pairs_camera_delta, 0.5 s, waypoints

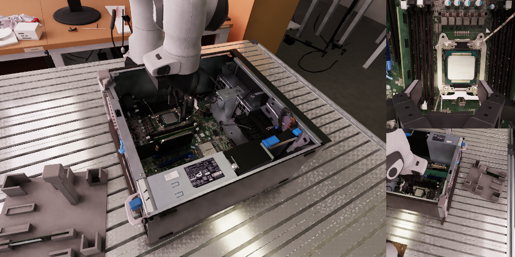R -48 -56 643, -12 66 75, -45 -70 55, 69. Camera 525, 12 -65 -75

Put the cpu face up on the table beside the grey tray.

position x=-23 y=+8 z=+22 grip=-1
